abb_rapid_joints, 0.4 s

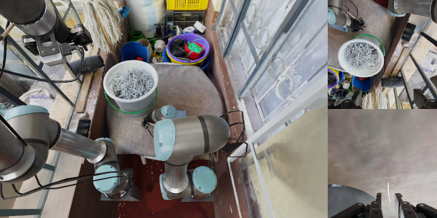R joints 99 -80 143 -175 -61 -51, 384 95 51, 24 53 -81, -91 42 0, 26. L joints 19 -107 32 -16 -61 -90, 276 237 718, 47 16 -87, -34 94 0, 87. Camera -135 -47 1064, 52 1 -86, 1 -100 -1
T_ROB_R: MoveAbsJ [98.6,-79.5,143.4,-175.5,-60.7,-50.8], vmax, fine, tool0;
T_ROB_R: g_MoveTo 25.8;
T_ROB_L: MoveAbsJ [19.3,-106.8,32.5,-15.9,-60.5,-90.2], vmax, fine, tool0;
T_ROB_L: g_MoveTo 87.2;

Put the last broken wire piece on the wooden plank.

T_ROB_R: MoveAbsJ [101.6,-71.8,141.6,-182.9,-61.8,-47.7], vmax, fine, tool0;
T_ROB_R: g_MoveTo 13.2;
T_ROB_L: g_MoveTo 87.3;
